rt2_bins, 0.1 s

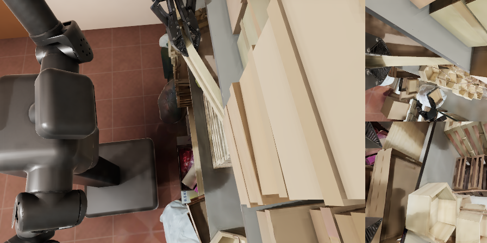R 271 -433 56, 75 32 -57, 38 -92 -1, 103. L 372 91 513, 24 -67 -70, -94 -35 1, 17. Camera 323 -239 950, 3 33 -94, 99 -10 0

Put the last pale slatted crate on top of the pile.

0 128 128 128 128 128 128 0 130 127 126 125 126 130 255
